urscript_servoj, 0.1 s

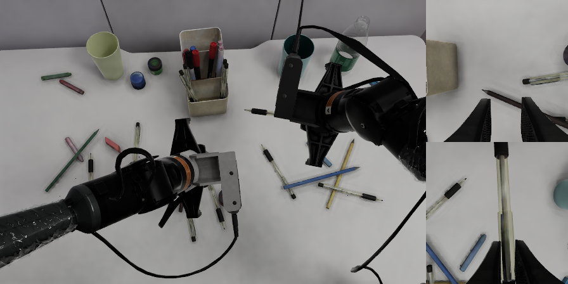R joints 24 82 -62 -5 47 -53, 324 -175 212, 40 15 -90, 90 -24 36, 8. L joints -54 93 -57 27 29 17, 267 6 155, 44 -32 -84, -89 -8 -44, 21. Camera 18 0 838, 39 -2 -92, -4 -100 0
servoj([0.4148, 1.4244, -1.0776, -0.0931, 0.8248, -0.9197]) # right
rq_move(235) # right
servoj([-0.9508, 1.6238, -0.9933, 0.4700, 0.5077, 0.2919]) # left
rq_move(202) # left

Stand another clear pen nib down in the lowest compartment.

servoj([0.4969, 1.4603, -1.1845, -0.1797, 0.8615, -1.0154]) # right
rq_move(255) # right
servoj([-1.0331, 1.6197, -0.9303, 0.5393, 0.5703, 0.3145]) # left
